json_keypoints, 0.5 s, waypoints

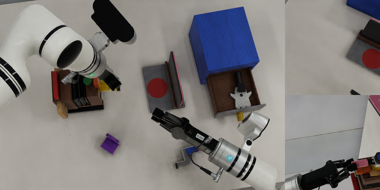R 315 -34 163, 63 77 0, -9 7 -99, 24. L 427 59 153, 13 -19 -97, -87 -49 -2, 17. Camera 168 24 921, 26 -4 -97, -14 -99 0
{"right": {"points": [238.8, -127.5, 163.0, 316.7, -36.1, 184.5, 312.7, -32.9, 141.0]}, "left": {"points": [412.3, 81.0, 269.7, 411.1, 49.5, 152.4, 443.6, 68.0, 153.1]}}

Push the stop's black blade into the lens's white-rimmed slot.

{"right": {"points": [239.0, -127.8, 163.6, 316.8, -36.4, 184.8, 312.9, -33.3, 141.9]}, "left": {"points": [414.9, 78.2, 252.7, 419.3, 53.5, 135.0, 437.0, 63.2, 135.3]}}
